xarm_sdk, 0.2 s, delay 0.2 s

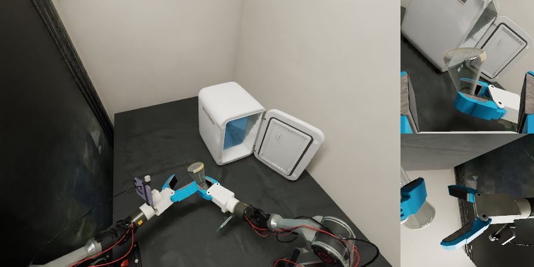R 328 -20 156, 68 71 -21, -70 70 11, 43. L 304 46 229, 69 -72 -8, -56 -61 56, 148. Camera -107 -17 934, 71 -1 -71, -3 -100 -1
right.set_servo_cartesian([328.3, -20.4, 156.0, 151.7, 76.3, -162.8])
right.set_gripper_position(233)
left.set_servo_cartesian([304.3, 45.8, 228.7, 97.9, -55.5, 37.6])
left.set_gripper_position(804)

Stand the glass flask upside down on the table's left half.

right.set_servo_cartesian([329.1, -18.9, 168.7, 211.7, 77.6, -101.8])
right.set_gripper_position(202)
left.set_servo_cartesian([304.3, 45.9, 228.9, 97.9, -55.6, 37.6])
left.set_gripper_position(800)
